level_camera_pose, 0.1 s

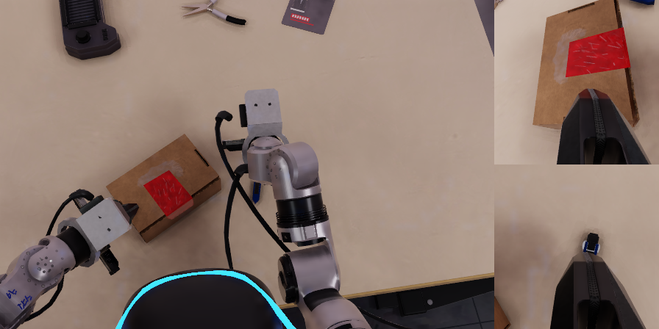R 21 774 378, -7 82 57, 99 2 10, 0. L -168 731 248, 53 54 65, 57 35 -75, 0. Camera 815, 0 92 40, 100 0 0
R505694345493582557599502510000 L458683312553554565557535425000

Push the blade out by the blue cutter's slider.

R506700343495583556600501508000
